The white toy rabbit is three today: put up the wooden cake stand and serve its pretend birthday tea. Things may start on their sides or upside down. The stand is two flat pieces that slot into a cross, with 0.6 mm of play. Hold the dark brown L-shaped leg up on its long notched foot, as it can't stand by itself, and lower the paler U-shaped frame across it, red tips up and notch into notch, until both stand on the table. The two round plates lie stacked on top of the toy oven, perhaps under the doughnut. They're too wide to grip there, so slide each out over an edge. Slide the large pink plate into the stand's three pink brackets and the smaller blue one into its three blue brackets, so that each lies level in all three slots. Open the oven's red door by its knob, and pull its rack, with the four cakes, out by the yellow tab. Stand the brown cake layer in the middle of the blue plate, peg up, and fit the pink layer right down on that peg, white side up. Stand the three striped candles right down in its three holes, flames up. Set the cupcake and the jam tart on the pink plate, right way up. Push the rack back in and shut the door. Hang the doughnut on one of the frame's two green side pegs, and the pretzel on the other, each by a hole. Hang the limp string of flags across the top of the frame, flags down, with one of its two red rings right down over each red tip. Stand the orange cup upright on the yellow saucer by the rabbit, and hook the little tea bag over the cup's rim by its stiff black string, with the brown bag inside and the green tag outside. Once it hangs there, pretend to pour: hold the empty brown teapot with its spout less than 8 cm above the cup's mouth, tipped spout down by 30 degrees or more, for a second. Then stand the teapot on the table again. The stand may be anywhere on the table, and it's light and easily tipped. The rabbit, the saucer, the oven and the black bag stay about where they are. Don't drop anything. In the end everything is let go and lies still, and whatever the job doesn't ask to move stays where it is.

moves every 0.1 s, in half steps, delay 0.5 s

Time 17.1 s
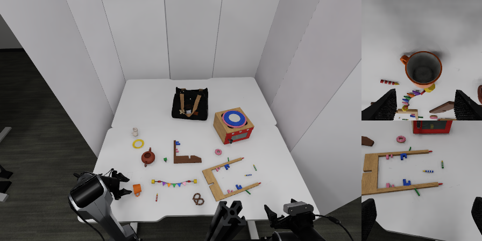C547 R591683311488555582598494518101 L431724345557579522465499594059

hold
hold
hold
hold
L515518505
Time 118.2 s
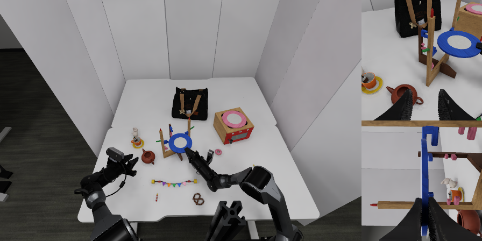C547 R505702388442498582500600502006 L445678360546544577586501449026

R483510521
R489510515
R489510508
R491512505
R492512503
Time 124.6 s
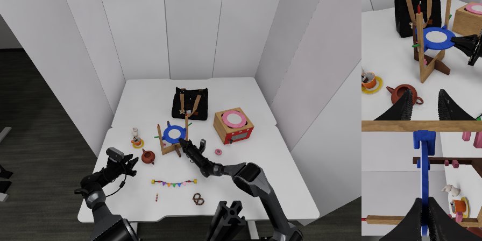C547 R496704405439499580499600500006 L445678360546544577586501449026

R500496500
hold
hold
hold
hold
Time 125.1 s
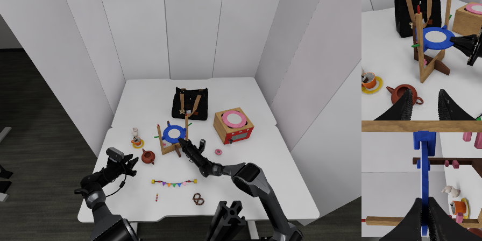C547 R496704405440499580499600500006 L445678360546544577586501449026

hold
R500498500500500500515
R500498500500500500515
R500498500500500500510
hold
R514502480
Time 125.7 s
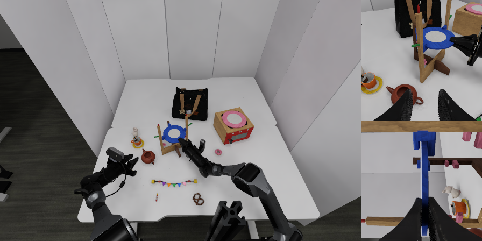C547 R496704405441499580498600500006 L445678360546544577586501449026

R529502463
R536506451
R537510449
R523508465
R511508481
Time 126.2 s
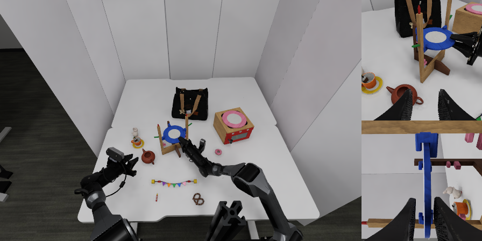C547 R496703405441498581498600500019 L445678360546544577586501449026

R505508494
R504510495
R504510497
R504510497
R502510496
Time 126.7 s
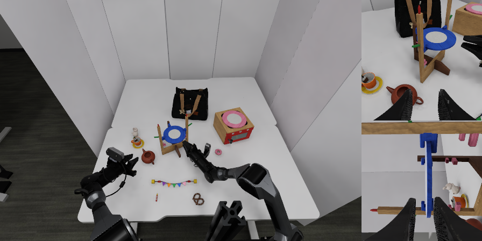C547 R502702397441498581497600501019 L445678360546544577586501449026

R501508498
hold
hold
hold
R486504502500500500488
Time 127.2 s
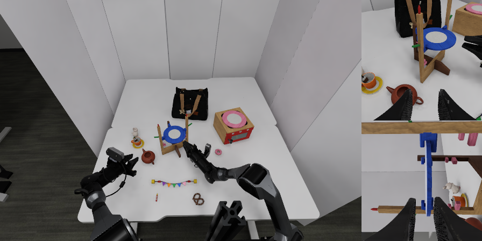C547 R502702397441498581498600501019 L445678360546544577586501449026

R473506505500500500488
R462506506500500500488
R459510507499500497494
R472512509
R483512512
R491510515
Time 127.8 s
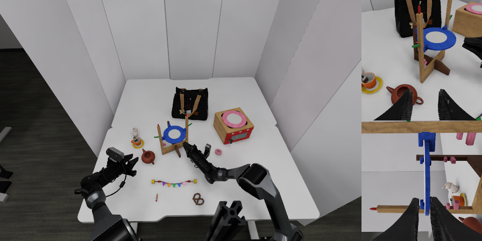C547 R502703397441498581497600501009 L445678360546544577586501449026

R492510516
R494510517
R493510514
R493510514
R492510516
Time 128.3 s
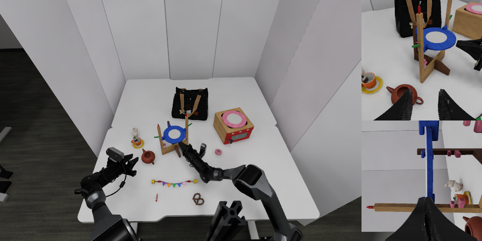C547 R496702398441497580496600501000 L445678360546544577586501449026

R496510514
R499510511
R502510510
R502510510
R502510510
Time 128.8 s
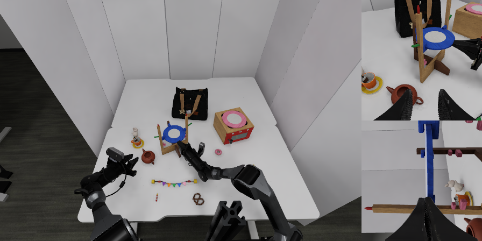C547 R494702400440497580496600501000 L445678360546544577586501449026

R501510507
R501508503
R501506503
R500502500
hold
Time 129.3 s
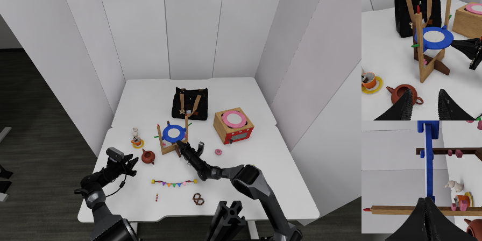C547 R494703401441497580496600501000 L445678360546544577586501449026

hold
R501498498
R500498496
R501498494
R502498492
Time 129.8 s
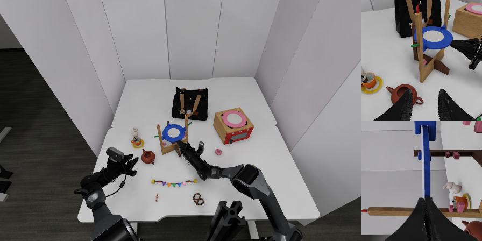C547 R494704401441498580498600501000 L445678360546544577586501449026

R502498490
R503498488
R503498488
R503498488
R503498488
R504498486
R506496483
R505496480
R515494469
R524490458
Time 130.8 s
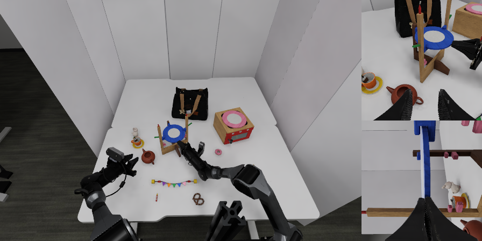C547 R495704401441499580498600500000 L445678360546544577586501449026

R536480488496504500500
R545474521489508499500
R562478551478512494500
R583488572472516489500
R606488579465518486500
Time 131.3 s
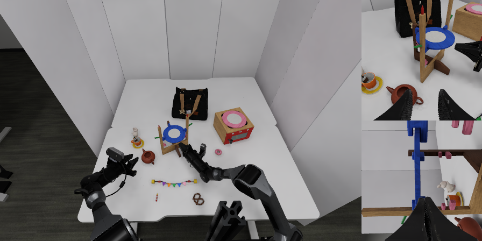C547 R497706398441502581501600498000 L445678360546544577586501449026

R623486578461520484500
R639482566459522483500
R649482555459524483500
R654480535459524483500
R658476521459524483500
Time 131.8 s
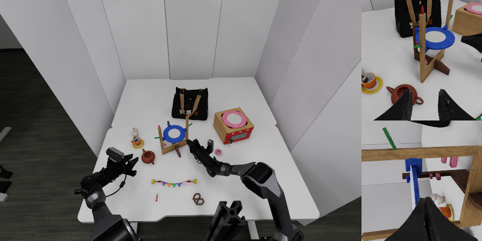C547 R510705405447516583507599485000 L445678360546544577586501449026

R656474503459524488500
R653472490461526488500
R639472477465526490500
R627472469467524491500
R606480477472522493500
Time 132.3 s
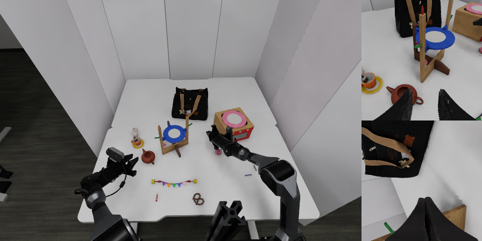C547 R540704418466548581516588455000 L445678360546544577586501449026

R592488488476520495500
R562492500484514497519
R540498508489510499519
R521508517494506499534
R513512519494504499524
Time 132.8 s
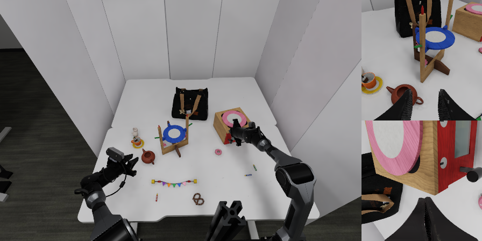C547 R569701417484569570513572432000 L445678360546544577586501449026

R508514526496504500533
R504512529497504501523
R499516535499502502533
R497520539501502503524
R494526541502500501526
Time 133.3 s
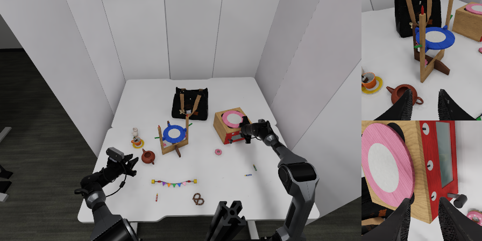C547 R583700417493578562508563422034 L445678360546544577586501449026

R492530545502500501516
R491534547501500503507
R490534549
R492522532
R493510514
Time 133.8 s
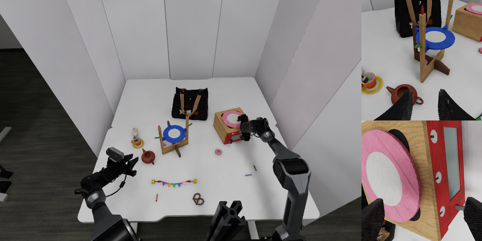C547 R584704424494579561508561421088 L445678360546544577586501449026

R494498504
R495492502
R495492502
R495492502
R495494502
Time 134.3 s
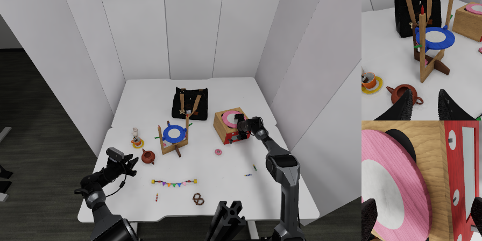C547 R584712432494579560508561421099 L445678360546544577586501449026

R496494500
R496496500
R498496499
hold
hold
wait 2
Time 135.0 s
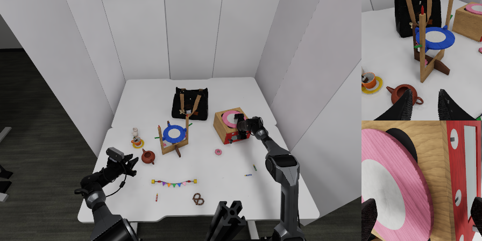C547 R583712433493579561508561421099 L445678360546544577586501449026

hold
hold
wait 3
R498526504
R499550511
R499544511
